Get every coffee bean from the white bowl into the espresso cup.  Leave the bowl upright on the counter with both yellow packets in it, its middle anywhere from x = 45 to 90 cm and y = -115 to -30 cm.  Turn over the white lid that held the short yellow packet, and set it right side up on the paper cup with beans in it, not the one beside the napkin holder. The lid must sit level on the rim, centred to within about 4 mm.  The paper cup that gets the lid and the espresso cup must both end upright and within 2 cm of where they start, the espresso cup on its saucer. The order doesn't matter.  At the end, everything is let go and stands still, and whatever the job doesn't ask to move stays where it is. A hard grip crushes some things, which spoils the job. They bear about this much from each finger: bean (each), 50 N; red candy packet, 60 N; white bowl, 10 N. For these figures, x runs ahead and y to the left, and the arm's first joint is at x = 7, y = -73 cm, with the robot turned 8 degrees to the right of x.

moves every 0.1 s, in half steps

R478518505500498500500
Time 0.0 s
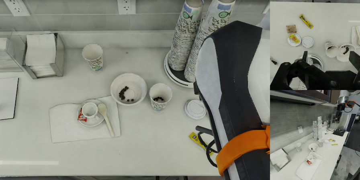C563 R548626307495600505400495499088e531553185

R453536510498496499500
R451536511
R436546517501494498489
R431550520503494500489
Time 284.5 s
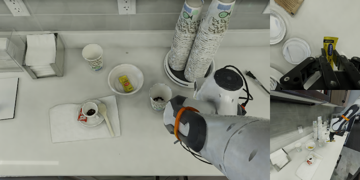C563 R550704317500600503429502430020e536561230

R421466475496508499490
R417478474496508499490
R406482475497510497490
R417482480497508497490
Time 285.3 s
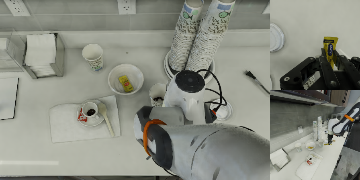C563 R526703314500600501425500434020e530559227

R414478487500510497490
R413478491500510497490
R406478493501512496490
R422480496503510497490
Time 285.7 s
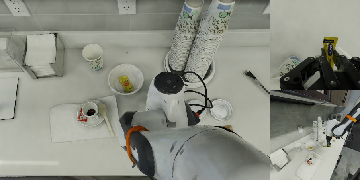C563 R514703312500600501423500437020e528559226

R425480517501510498490
R428480541501512498490
R426480563501512498490
R436488556500510497490
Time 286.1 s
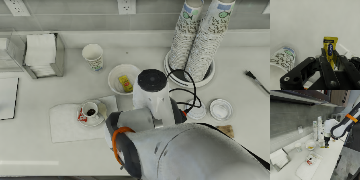C563 R504701316499600503420501440020e525560228

R447494568497510497490
R458498580495510496490
R464498595495512496490
R470498585495510496490
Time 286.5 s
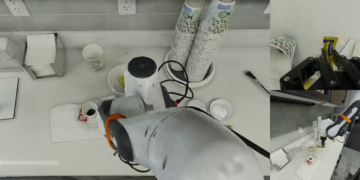C563 R499700326499600503418501443020e524563234

R470500588495510496490
R472500592495510496490
R470498600495510496490
R473496587495508496490
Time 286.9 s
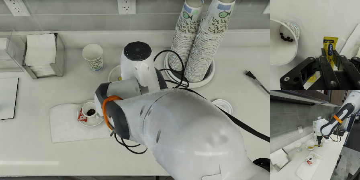C563 R496701338499600503416500445020e522568242

R475496591497508495490
R475498594497510495490
R473496603497510495490
R476496587497510495490
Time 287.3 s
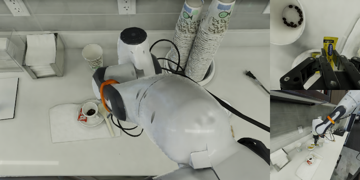C563 R494701350498600503415500447020e521574249

R476504590497510495490
R475510594495510493490
R476512587495510493490
R479526568497508495490
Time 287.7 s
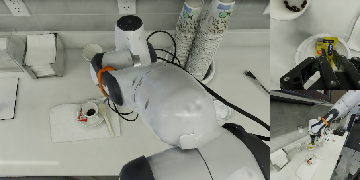C563 R491702361499600502414500450020e519582256

R481540547497508495490
R488550527497506495490
R493550518497506495490
R495544515500504494490
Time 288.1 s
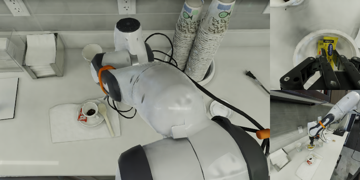C563 R490711363499600500413499451020e518588261

R495534515502504494490
R494518516502504494490
R494512516504504495490
R493508518504504495490
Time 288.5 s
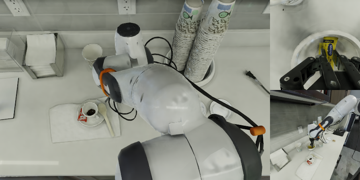C563 R490715363499600499413499450020e518591263

R493510518504504495490
R493506515504504495490
R491508516504504495490
R491510516504504495490
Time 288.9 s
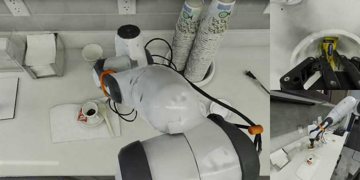C563 R490717363499600500413499450020e518592263

R491512516504504495490
R494508516504504495490
R494502516504504495490
R494498516504504495490
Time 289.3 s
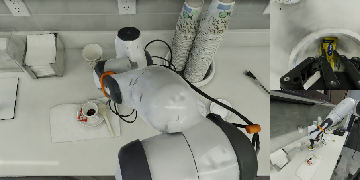C563 R490719363499600500413499450020e518593264

R493494518504504495490
R493494515502504494490
R491496513
R494498508
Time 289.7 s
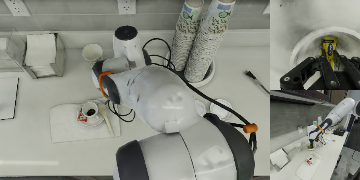C563 R490719365501600501413501452020e517594264

hold
hold
R505500497
R507498495
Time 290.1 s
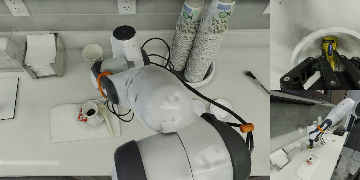C563 R489719366502600502412502452020e516594264

R502496494
R501496496
R500498494
R500498497
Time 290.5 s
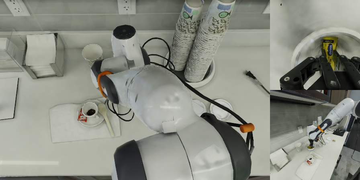C563 R490719365502600501412502452020e516594264

hold
hold
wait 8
R498498499500500503514
R498498499500500503513
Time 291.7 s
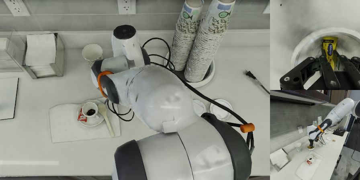C563 R490719365502600501412502452023e516594264

R498498499500500503513
R500498497500500500506
hold
hold
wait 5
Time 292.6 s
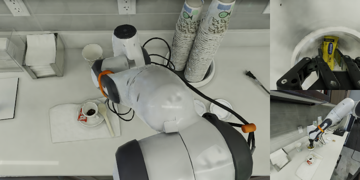C563 R490718365501600501412501453033e517594264

R500470497500500500481
R500440497500500500481
R504396495500500500504
R505362494499500502511
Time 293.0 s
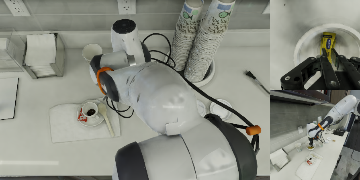C563 R490710366501600501412502452021e517591262

R517344486499502504515
R528340479498504506507
R553386466495506512500
R573430457493508518500
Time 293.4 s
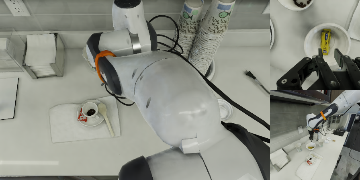C563 R494688365500600501411500454032e520580255

R586470452493510520500
R568496460494508519500
R565504461496508517500
R562504461497510519500
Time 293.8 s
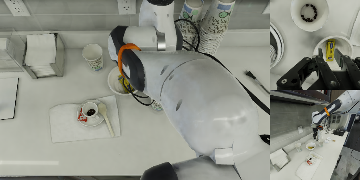C563 R506685359492600497409492458032e527575250

R568502460497510521500
R557500470500508518500
R563498472502510520494
R566496472502510520494
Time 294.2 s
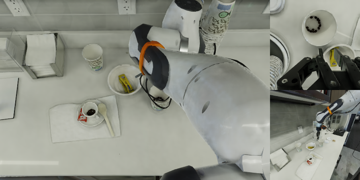C563 R517686354484599495409483463029e532572247

R573498467500512521500
R560498475501510517500
R565496474501510517500
R566496472500510518500
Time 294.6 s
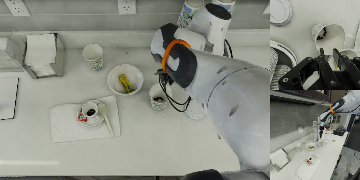C563 R528686349476597495409476468026e536570245

R573494467499512520500
R562494474499510517500
R568494476499510517500
R572494480497510519500
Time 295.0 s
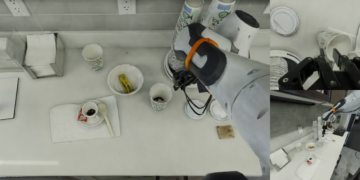C563 R538686344468595495409468472026e541569243

R581496479499512520500
R569496487499510517500
R575496493500510518495
R578496498500510518495
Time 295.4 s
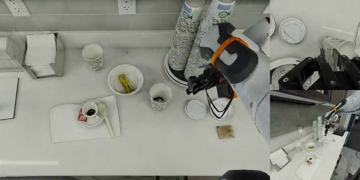C563 R549685340461592495411461478023e546569241

R588498501499512520500
R576500509499510517500
R581504516499510517500
R585508520499510520500
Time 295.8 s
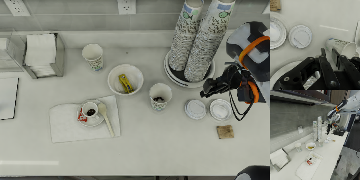C563 R560684336454589495413454483021e551571241

R594510522499512520500
R581510525499510517500
R587512524499510517500
R590512524499510520500
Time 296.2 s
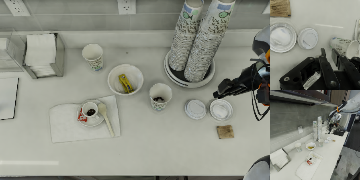C563 R571684335447585496416447488021e557575243

R598510523499512520500
R586512523499510517500
R591514522499510517495
R594516522500510518495
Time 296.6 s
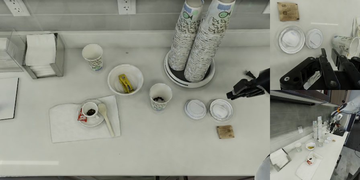C563 R583683334440580497420440493018e564580245

R602516522499512520500
R588516523499510517500
R580542521498508514500
R568568521500508513500
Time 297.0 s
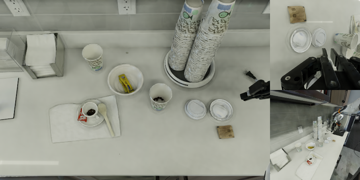C563 R594684334434575499425434498016e572588247

R563588522500506513500
R549604523499504510500
R539608522502504507500
R529600522
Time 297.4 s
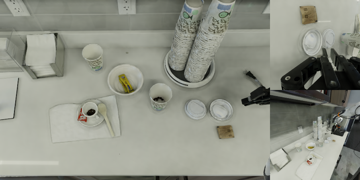C563 R599697333431572499428431500016e577598250

R520586522
R522566524
R523556525504504498500
R525550526505504497500
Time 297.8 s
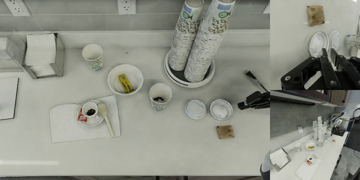C563 R599704333429571498429429500016e579604252

R523548525505504497500
R523548525505504497500
R523548522505504497500
R523548522505506497500
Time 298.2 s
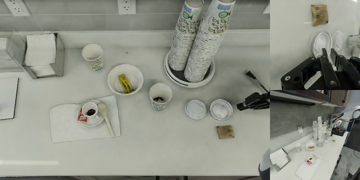C563 R599708334429571498429429500016e580606253

R522546521505506497500
R522544521504506498500
R520536522504504498500
R520532522505504497500
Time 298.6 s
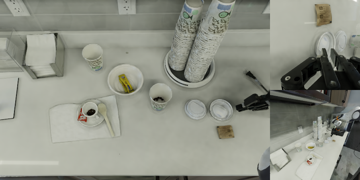C563 R599710334429571498429429500016e580608253

R520528522505504497500
R519524521504504498500
R519524521504504498500
R519524518504504498500
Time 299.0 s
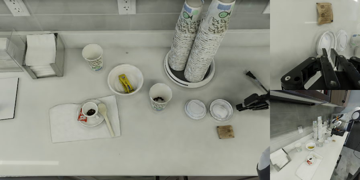C563 R600711334430571498429430500016e580609254

R515522516504504498500
R514518512
R509510508
R505502504
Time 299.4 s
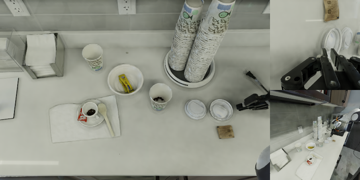C563 R602714336430571500429430500016e581613254

R502496501
R498494499
R497494497
R495496496
R495496496
R495496496
R495496496
R495496496
R495496496
R495496496
R495496496
R495496496
